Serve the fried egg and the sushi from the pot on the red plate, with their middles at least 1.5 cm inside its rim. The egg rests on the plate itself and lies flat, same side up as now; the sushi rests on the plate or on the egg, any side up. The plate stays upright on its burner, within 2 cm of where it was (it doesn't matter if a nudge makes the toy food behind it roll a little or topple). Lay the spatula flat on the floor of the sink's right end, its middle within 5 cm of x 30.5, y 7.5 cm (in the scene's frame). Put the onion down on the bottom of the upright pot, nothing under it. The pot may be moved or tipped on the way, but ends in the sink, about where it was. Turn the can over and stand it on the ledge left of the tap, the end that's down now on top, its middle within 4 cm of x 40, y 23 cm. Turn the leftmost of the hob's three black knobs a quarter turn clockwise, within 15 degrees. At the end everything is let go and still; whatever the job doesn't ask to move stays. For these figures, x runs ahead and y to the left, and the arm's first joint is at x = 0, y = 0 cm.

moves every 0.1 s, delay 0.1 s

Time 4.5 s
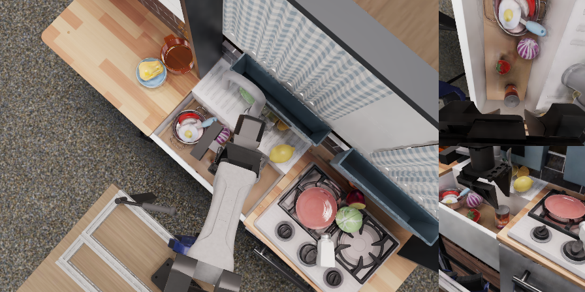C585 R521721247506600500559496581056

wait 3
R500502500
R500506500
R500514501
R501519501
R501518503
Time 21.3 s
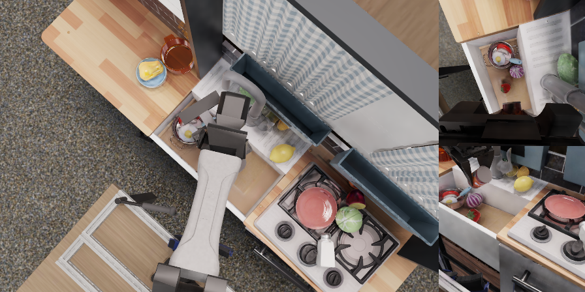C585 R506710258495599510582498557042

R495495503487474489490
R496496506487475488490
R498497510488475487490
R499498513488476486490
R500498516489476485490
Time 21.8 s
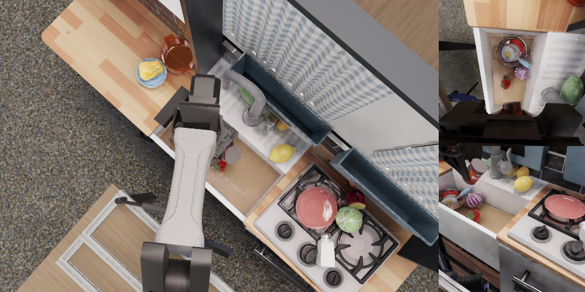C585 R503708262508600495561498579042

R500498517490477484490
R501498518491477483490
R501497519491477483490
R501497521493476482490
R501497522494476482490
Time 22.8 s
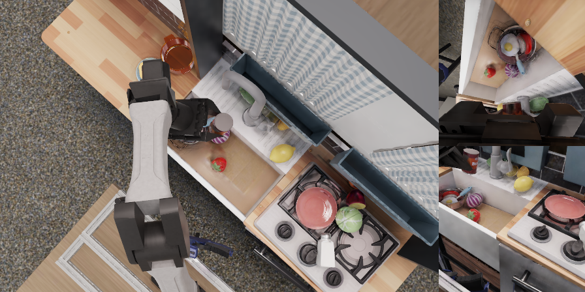C585 R502708277552586494510501600042

R509504530502488488490
R508504527502490491490
R508506526502491492490
R507508522502493493490
R506508518502495495490
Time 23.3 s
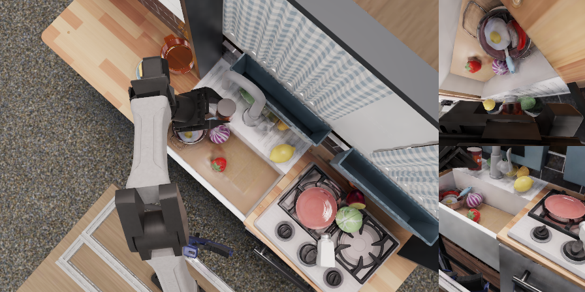C585 R505711286562578502496501600042

R504508515502496496490
R503508513502496497490
R503508512501497498490
R502507509
R502509507
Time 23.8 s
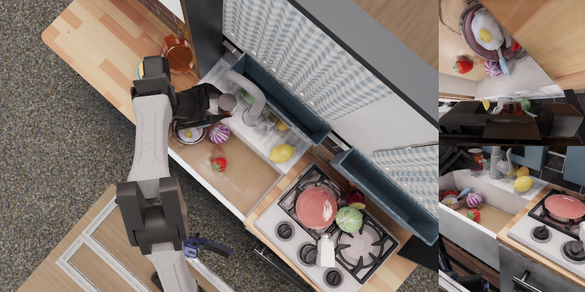C585 R506713289565576505493500600042

R502509506
R502506506
R502505505
R502503505
R502503504
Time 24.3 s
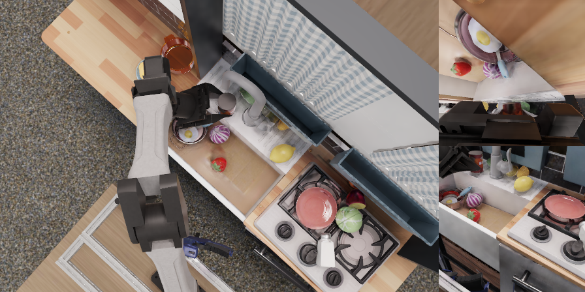C585 R506715289565576505492501600042

R502503504
R502503504
R502503503
R502503502
R502501501
hold
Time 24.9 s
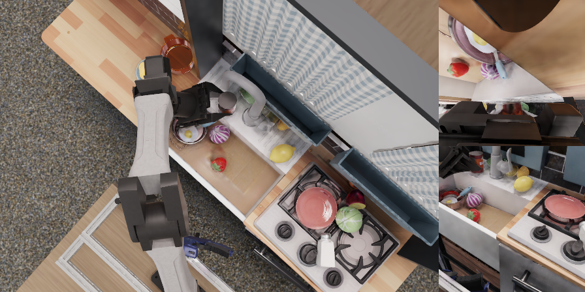C585 R506716290565575506491500600042

hold
hold
hold
R499500500500500500514
R499500500500500500513
R499500500500500500511
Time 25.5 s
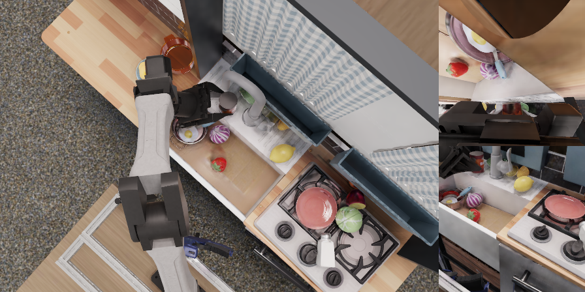C585 R507716291565575506491500600050

hold
hold
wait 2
R492498500
R485497499
R476493494500501501500
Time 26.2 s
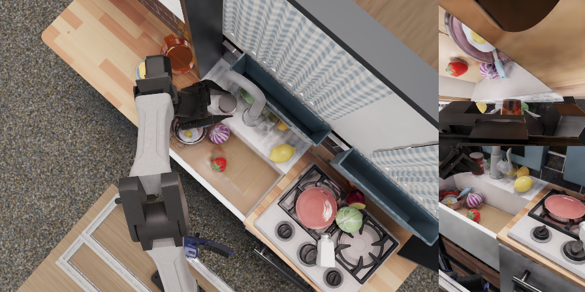C585 R507715291566575506491500600054

R466490489499501502500
R468485476498506506500
R475481465498511510500
R489478455499517514500
R497471450501519516500
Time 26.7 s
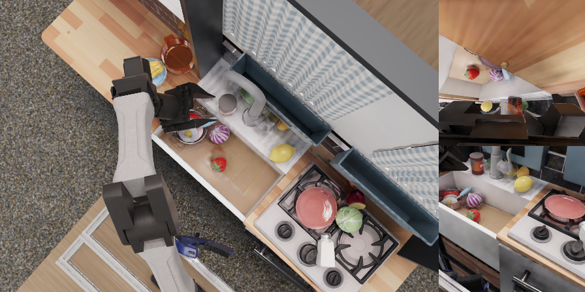C585 R496713287563577503495501600054

R500470456502517515500
R506475455502518515500
R510484453501518516500
R509492455500516514500
R513494456501516514500
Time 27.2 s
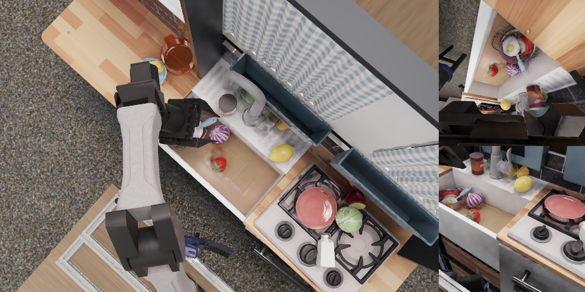C585 R499704272551586493516499599054

R514494459504515514500
R516495460505515514500
R518495461507516514500
R518496464508515514500
R516498465508514514500
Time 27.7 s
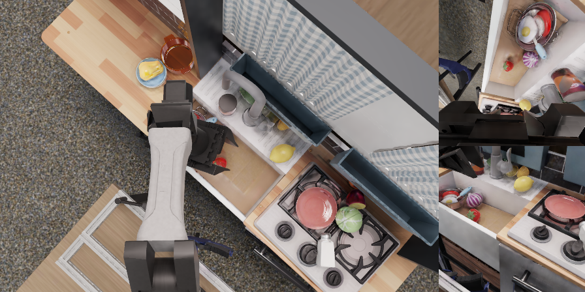C585 R508702256537592485535501593054

R516498465508514513500
R516498466509514513500
R516498467509513512500
R517499466509512512500
R517499466510511512500
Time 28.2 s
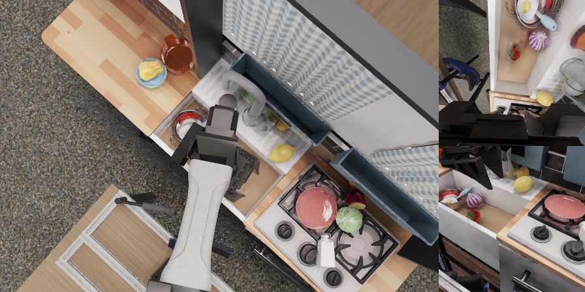C585 R519702241522597485555500583054

R516500468509510511500
R517502469509509510500
R518504471509508509500
R516506473508506508500
R518507473508505506500
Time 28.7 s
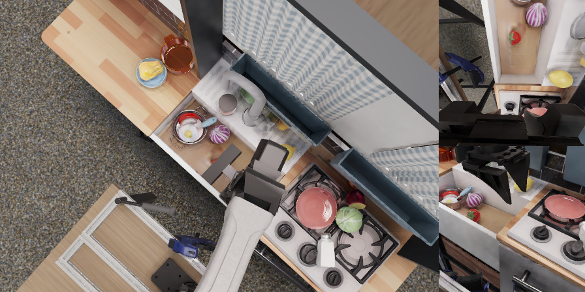C585 R529702227509599490570501572054

R519508475508504505500
R518508477508503505500
R516511481507502504500
R512513487507501503500
R509513490506500502500
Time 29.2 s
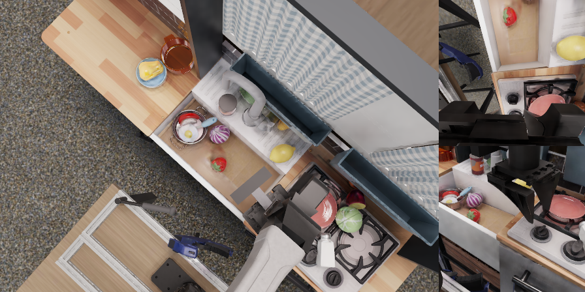C585 R538706215503600494577502564054

R504509495505499502500
R501511499504498501500
R497513501504498501500
R495516500503499502500
R495515500503499502500
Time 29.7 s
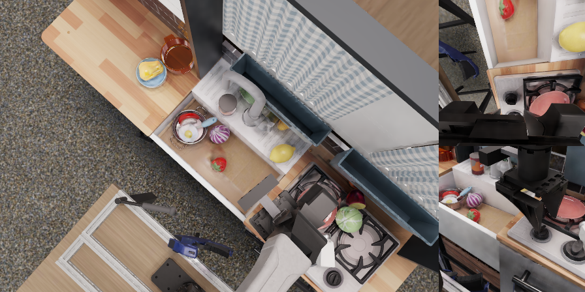C585 R541710213503600497577500564054

R497514500503500502500
R496512500
R496512500
R495512500
R494512499
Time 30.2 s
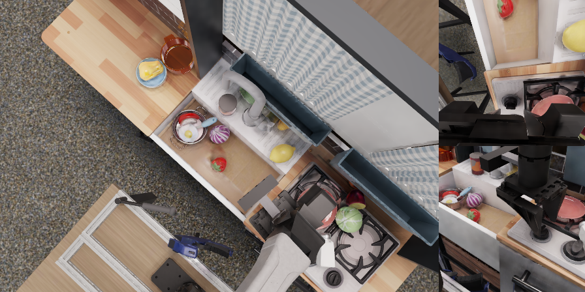C585 R542713213503600499577499564054

R494510499
R494508499
R494506499
R494506498
R493506498
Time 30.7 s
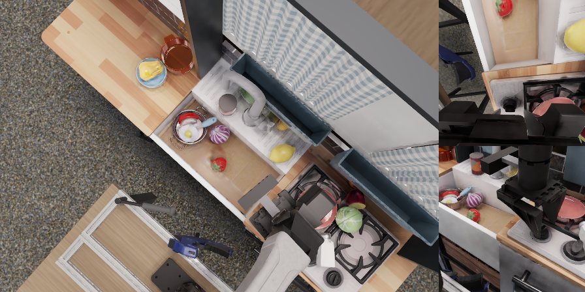C585 R542714214503600499577498564054

R493506498
R494504498
R497501500
hold
hold
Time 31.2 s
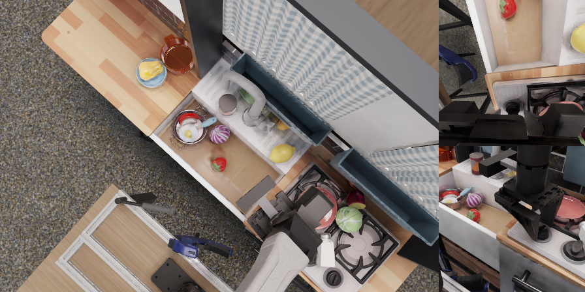C585 R540716213500600499577500564054

hold
R501499500500500499492
R501499500500500499492
R501499500500500499483
R500499500500500499483
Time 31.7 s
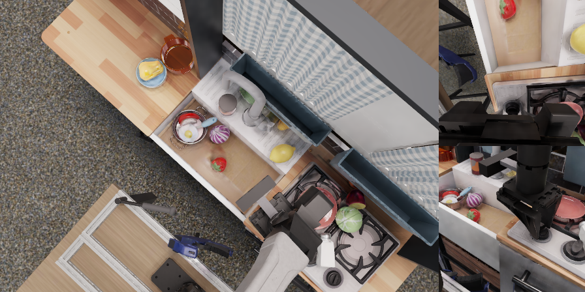C585 R540716213500600500577500564041

R500499499500500499483
R500499499499500500487
R500499499500500500492
R500499500500500500492
R500499500500500500492
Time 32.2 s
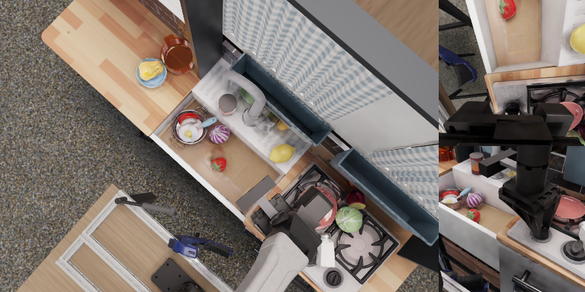C585 R540716213501600500577500564031

hold
R500499500500509500490
R500499500500518500490
R500499500501533501490
R500499500501545501490
R500499500501557502490
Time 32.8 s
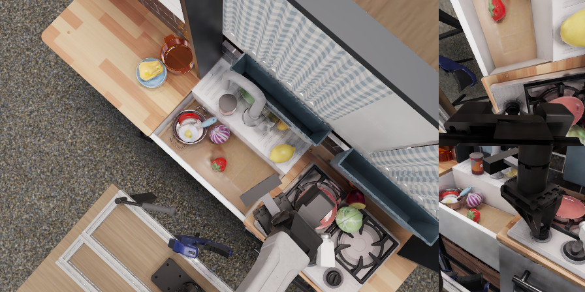C585 R540716213501600501586499550030

R500499500500564502490
R500499500500568502490
R500499500500570502490
R501499500500568501490
R501499500500565501490
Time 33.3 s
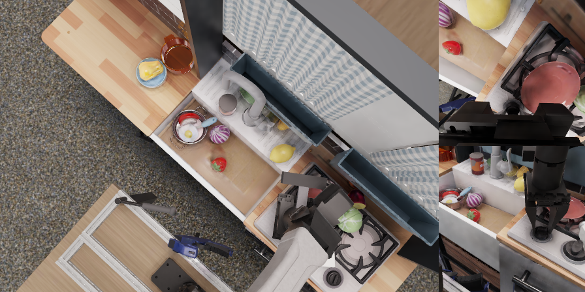C585 R540716213501600501597500477030

R501499500499555501490
R501499500499546502490
R501499499498531502490
R501499499498519502490
R501499499498510502490
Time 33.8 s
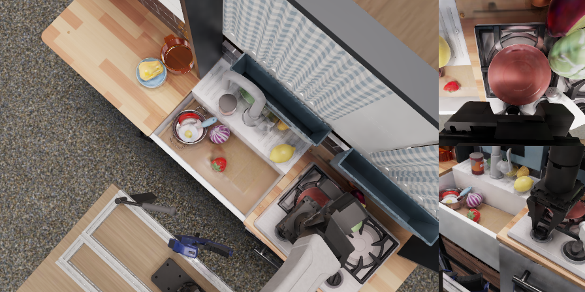C585 R540716213502600502569500428030

R501499499498506502490
R501499499498504502490
R501499499498503502490
R501499499
hold
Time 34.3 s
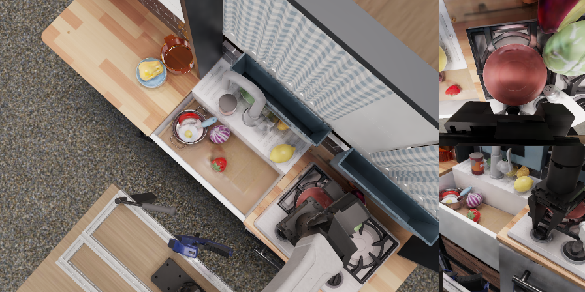C585 R540716213500600500564500424030

hold
hold
hold
hold
hold
R501499499500499499514
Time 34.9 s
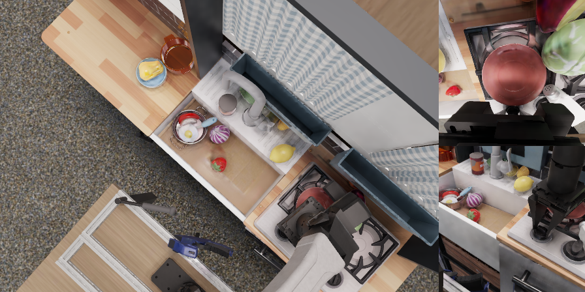C585 R540716213500600500564500423030

R502499499500499499513
R501499500500499499510
R500501502
R499502502
R500502502
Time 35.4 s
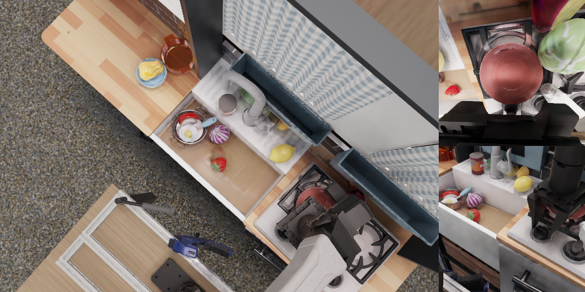C585 R540715212500600499563500423041

R500502502
R501497502
R502493502
R498484506501500499500
R494475509502500498500
R485472518505501494500
R475472525507503492500
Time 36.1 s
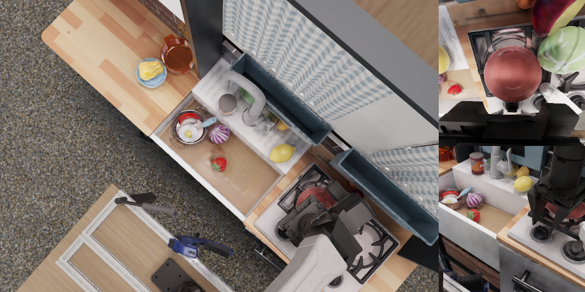C585 R540712214501600500564499423041

R477480522506504494500
R472491521506506494500
R470500522507508494500
R466502526508509492500
R476499523507507493500
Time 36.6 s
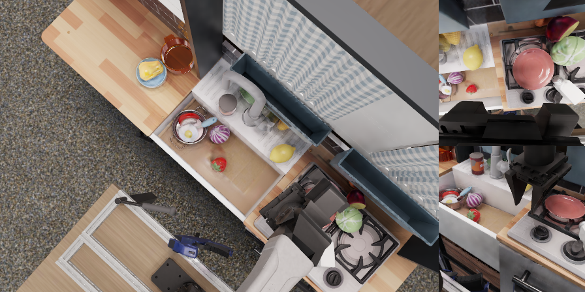C585 R530706223512599508564499423041

R481499527509508492500
R480501529509509491500
R474503531509510490500
R479502526508508492500
R483503527508510492500
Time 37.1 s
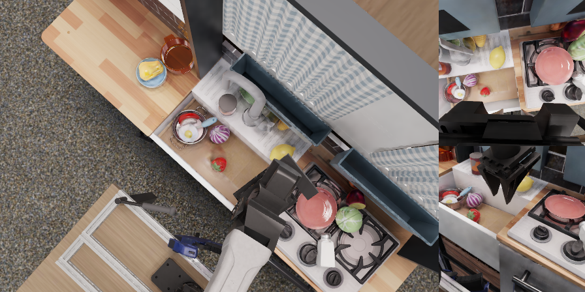C585 R519706234523596516562498421041

R484505529508510491500
R479506533509510490500
R482506526507508493500
R485509526506510493500
R484512528506510493500
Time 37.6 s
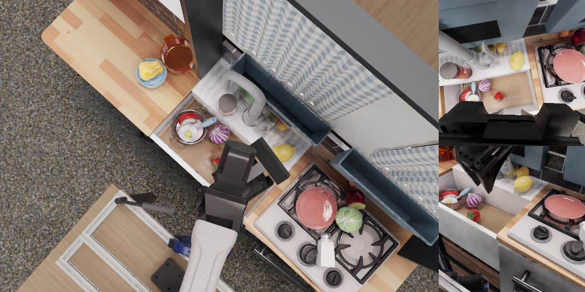C585 R510706245535591524558500418041

R480516532506510492500
R483512527505508494500
R486509529506509493500
R485507533507509492500
R481507541509509490500
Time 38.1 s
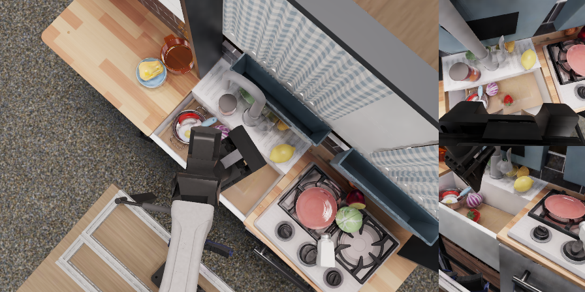C585 R503711253544586524552497415041

R483505533508507493500
R485507531508508493500
R486508532508509492500
R483511537508509491500
R479517538508508491500
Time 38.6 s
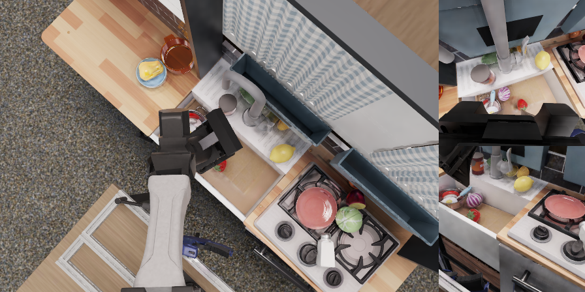C585 R495714265555579528548498412041

R484519533507508492500
R490519528506507492500
R495514520505506494500
R497512516505505495500
R497512514505504497500
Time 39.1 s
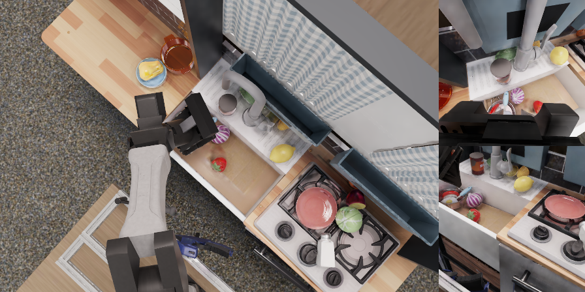C585 R489721275563572528543497410041

R497514514504503497500
R496514512503503498500
R496513511503502498500
R496510509503502499500
R498509508
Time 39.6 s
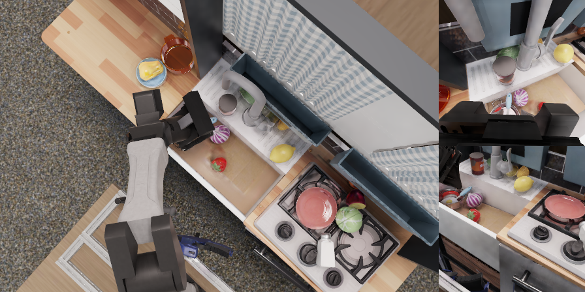C585 R489725278567569528541498409041

R500510508
R501512507
R501511506
R501509505
R500508503
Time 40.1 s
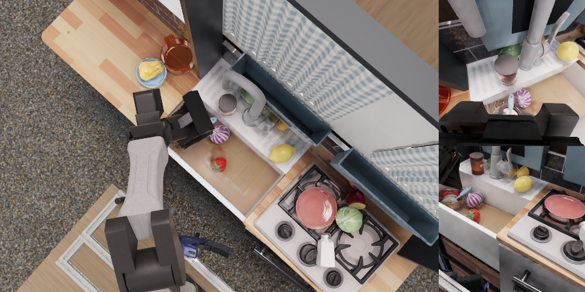C585 R489726280567568530540500408041

R500507502
R500507502
R500507501
R500506501
R500503502
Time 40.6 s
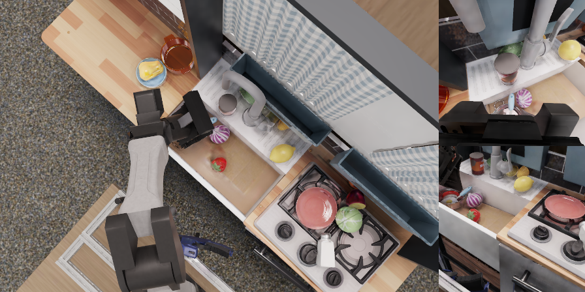C585 R489728280567568529540500408041

R500500503
R500498503
hold
hold
hold
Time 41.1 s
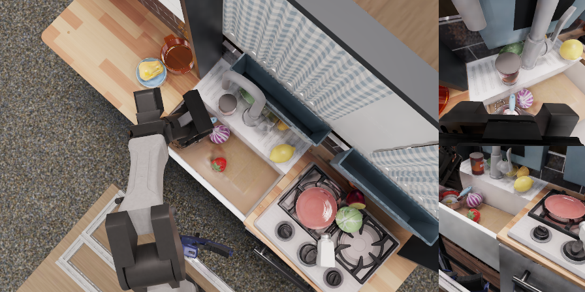C585 R489728281567568529540500408041

hold
R501502502500500500492
R501503504501499500492
R504507506501499500490
R507510506
R511514505499500500495
R512515503
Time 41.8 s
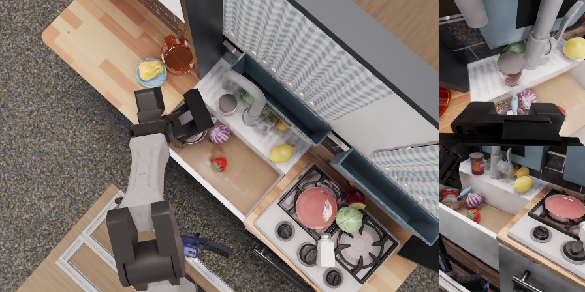C585 R489730283567568531540502408025

R510512502
R507509502
R505507502
R506508501
R506510499
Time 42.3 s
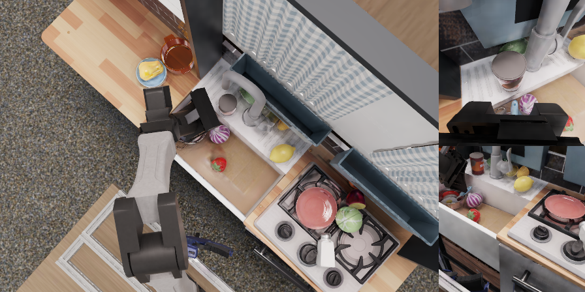C585 R493733284568567530539502408027

R506511497497499500500
R505512495496499501500
R503510495496499501500
R503507495497499501500
R501504496
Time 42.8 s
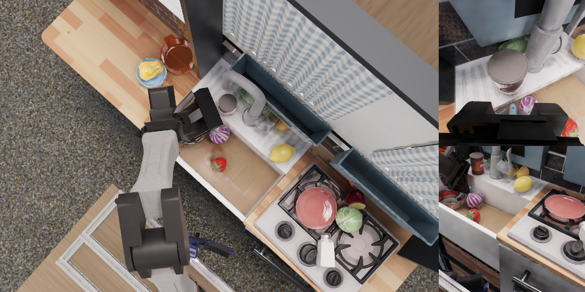C585 R494736284568567529539501408027

R501504497
R501504496
R501504496
R500504496
R500504496
R499503496
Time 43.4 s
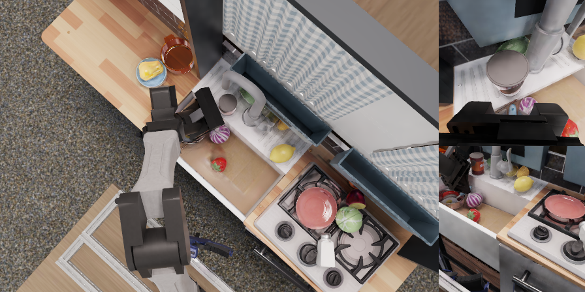C585 R495736284568567529539501408027

R499503497
R500502498
hold
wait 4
R500500500500500500493
R500500500500500500493
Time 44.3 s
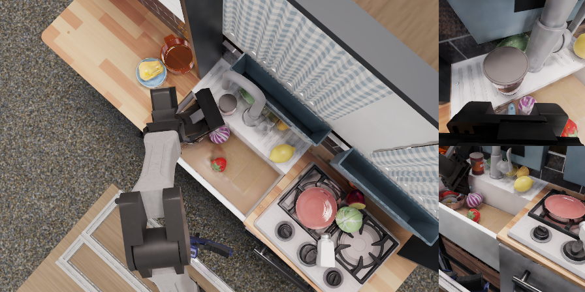C585 R495737284567568529540500408024

R500500500500500500488
R500500500500500500489
R500500499500500500490
R500500499500500500492
R500500499500500500494
